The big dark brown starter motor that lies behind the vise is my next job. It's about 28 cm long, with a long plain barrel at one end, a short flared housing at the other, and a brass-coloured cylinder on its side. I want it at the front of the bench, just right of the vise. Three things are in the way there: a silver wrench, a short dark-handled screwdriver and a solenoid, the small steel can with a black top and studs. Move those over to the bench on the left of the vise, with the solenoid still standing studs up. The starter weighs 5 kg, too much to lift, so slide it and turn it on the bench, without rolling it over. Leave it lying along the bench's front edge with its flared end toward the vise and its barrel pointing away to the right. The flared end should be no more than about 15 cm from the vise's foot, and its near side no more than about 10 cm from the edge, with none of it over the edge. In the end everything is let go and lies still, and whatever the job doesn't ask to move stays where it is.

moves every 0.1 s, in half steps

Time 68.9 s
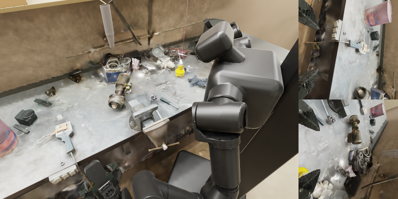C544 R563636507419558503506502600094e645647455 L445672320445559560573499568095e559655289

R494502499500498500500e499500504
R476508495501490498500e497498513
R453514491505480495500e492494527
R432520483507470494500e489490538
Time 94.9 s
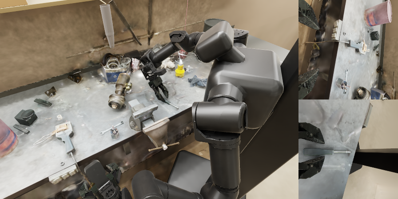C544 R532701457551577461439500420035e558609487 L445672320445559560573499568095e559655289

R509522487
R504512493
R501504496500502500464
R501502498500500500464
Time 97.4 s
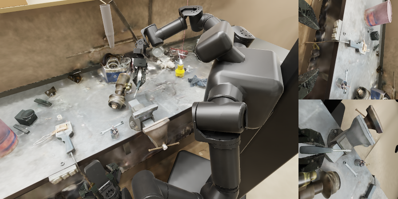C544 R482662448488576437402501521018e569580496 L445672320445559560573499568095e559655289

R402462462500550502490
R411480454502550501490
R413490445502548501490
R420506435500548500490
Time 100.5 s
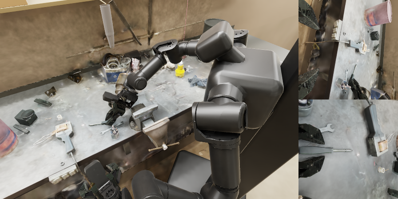C544 R433703408437576486478500598032e536609457 L445672320445559560573499568095e559655289

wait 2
R500478500507492496500
R502458500515484494500
R495420503525474494500
R498402507533466492500
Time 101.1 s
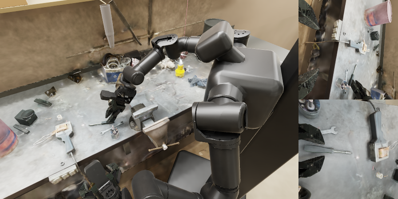C544 R435695409444582488464489593032e533600456 L445672320445559560573499568095e559655289

R498394517535464493500
R504400526537462493500e493434487
R517416537537462491507
R525426537533464490507
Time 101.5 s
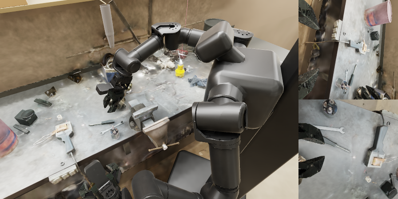C544 R439678415453588496439471574035e532585453 L445672320445559560573499568095e559655289

R533440560537462491515
R538446573539462491512
R548460589541464490517
R552466596541464490512e528446540
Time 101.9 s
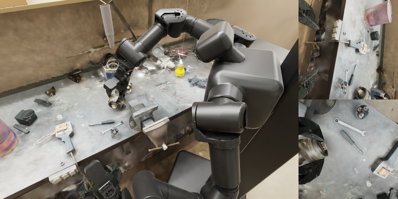C544 R448669429459591509420460544052e535570456 L445672320445559560573499568095e559655289

R556472597538466489516e534452545
R557476591535466490511
R546480573527472491512
R535482559521482493507
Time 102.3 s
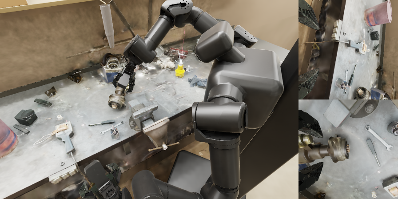C544 R458665445462590520410459516067e541562463 L445672320445559560573499568095e559655289

R518488533512490497500
R507494513e505502511
R501498504e502508510
R504504499
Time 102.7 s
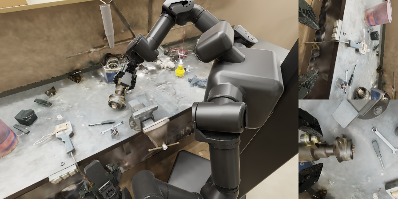C544 R459664448462590523410459511069e542560464 L445672320445559560573499568095e559655289

R504504499
hold
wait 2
R492522510502504500500
R482546521506506499500
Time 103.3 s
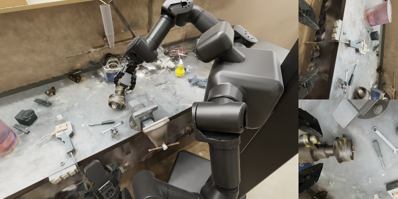C544 R458667449463590524410459513069e541563464 L445672320445559560573499568095e559655289

R474572527506504499500
R470584528e472578496
R475578525e480578503
R483572516
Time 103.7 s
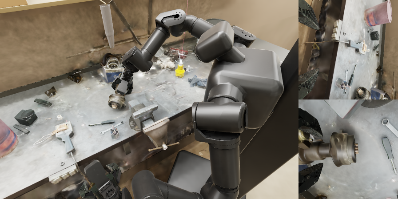C544 R452681455463589526410459512069e537575463 L445672320445559560573499568095e559655289

R482560512
R484554512
R488546511e493554498
R490538509e496550501
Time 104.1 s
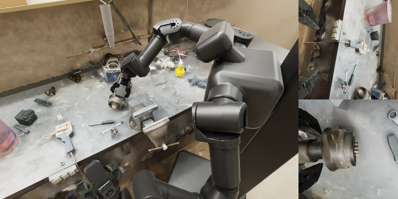C544 R448690457463589526410459512069e535584462 L445672320445559560573499568095e559655289

R499526502500504498460
R500510500500502498460
R497500497500500500460
R503504497500500498460
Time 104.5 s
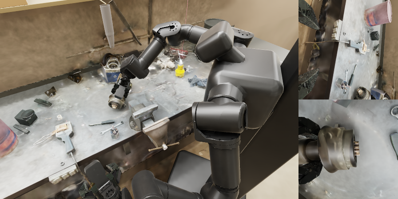C544 R447691458463589527410459513049e535587462 L445672320445559560573499568095e559655289

R503504497500500498460
R505504497500500498460
R503504497
R503504497
R503504497
R503504497
R503504497
R503504497
R503504497
R503504497
R506504499498502499490
R508502500498504499490
R514504505498510499490
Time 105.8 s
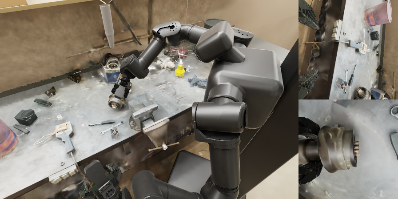C544 R448691458464589527410459515050e535587462 L445672320445559560573499568095e559655289

R516506508498514500490
R522508515498516499490e508526515
R525510519498518499490e508530517
R532512523498524499490
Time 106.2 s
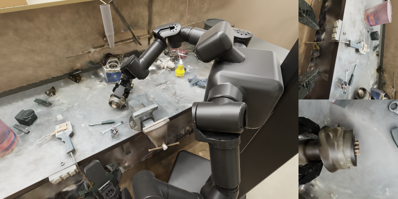C544 R450691459465589529413458524050e536590463 L445672320445559560573499568095e559655289

R536510528500526498490
R538512530499526496490
R540516529497524497490
R541516531497526497490e510528514
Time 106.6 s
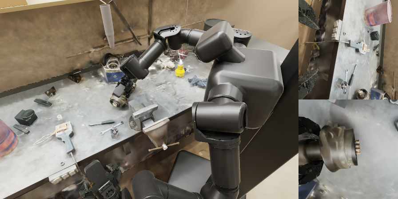C544 R454692462468589532418457537050e536593464 L445672320445559560573499568095e559655289

R545516532499526496490
R549518531499526496490
R548520529497526495490
R550518529497526495490
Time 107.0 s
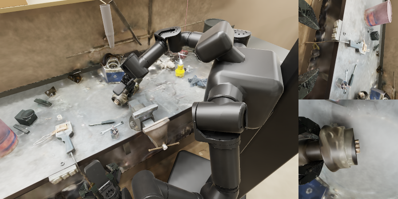C544 R458692465472589535425457549050e537597466 L445672320445559560573499568095e559655289

R550516529499526494490
R554516528499526494490
R552518527497526495490
R552518527499524494490e506508509
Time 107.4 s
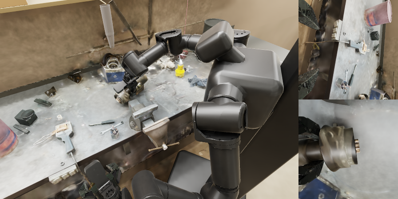C544 R463692468476589538433457561051e539601467 L445672320445559560573499568095e559655289

R552518527499524494490e506502507
R556514528498522492490
R568516533500528492490e512514514
R567518529498524490490e509502512
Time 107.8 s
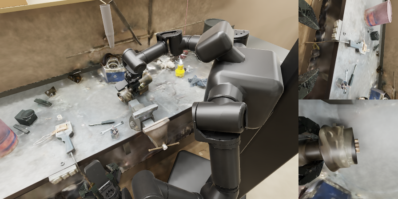C544 R469692470481590539441457569051e540602468 L445672320445559560573499568095e559655289

R552514527500518492490
R551512523500518492490
R553510522500518492490
R552510520498516492490
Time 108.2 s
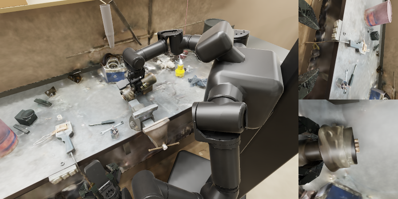C544 R475693472486590541448458575051e541602470 L445672320445559560573499568095e559655289

R552510518498514492490
R550512519499514494490
R549510517499512494490
R548510513498512492490e511482520
